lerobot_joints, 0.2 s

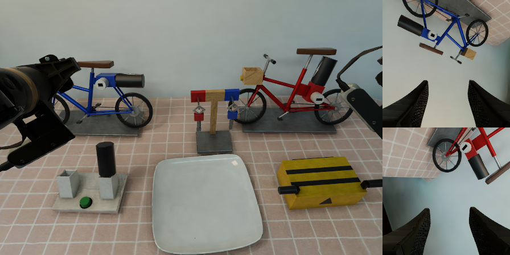R joints 4 74 -56 -44 33 -88, 371 -350 260, 75 -32 -58, 64 60 48, 49. L joints -24 69 -58 52 44 95, 358 266 299, 84 22 -50, -39 88 -26, 49. Camera 15 16 541, 70 1 -72, 0 -100 -2
{"right_j1.pos": 4.4, "right_j2.pos": 73.6, "right_j3.pos": -55.8, "right_j4.pos": -43.6, "right_j5.pos": 33.4, "right_j6.pos": -87.7, "right_grip.pos": 50, "left_j1.pos": -23.8, "left_j2.pos": 68.7, "left_j3.pos": -57.9, "left_j4.pos": 51.6, "left_j5.pos": 44.0, "left_j6.pos": 95.2, "left_grip.pos": 49}

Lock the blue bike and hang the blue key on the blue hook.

{"right_j1.pos": 4.4, "right_j2.pos": 73.6, "right_j3.pos": -55.8, "right_j4.pos": -43.6, "right_j5.pos": 33.4, "right_j6.pos": -87.7, "right_grip.pos": 50, "left_j1.pos": -22.5, "left_j2.pos": 67.3, "left_j3.pos": -55.7, "left_j4.pos": 51.9, "left_j5.pos": 43.3, "left_j6.pos": 94.9, "left_grip.pos": 50}
